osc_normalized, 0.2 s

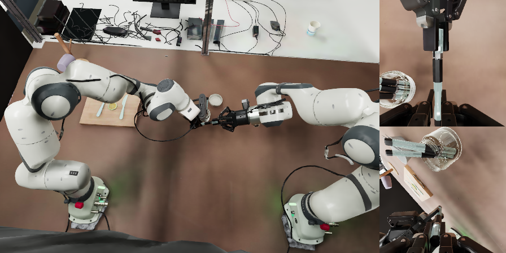R 364 -72 167, -1 89 -45, -63 -36 -69, 15. L 361 5 137, 0 -44 -90, -100 -2 1, 12. Camera -146 23 1168, 43 3 -90, 8 -100 1

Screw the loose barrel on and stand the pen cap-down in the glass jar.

[0.000, -0.002, 0.000, -0.003, 0.285, -0.146, 0.99, 0.003, 0.005, -0.002, 0.000, 0.000, 0.000, 1.00]
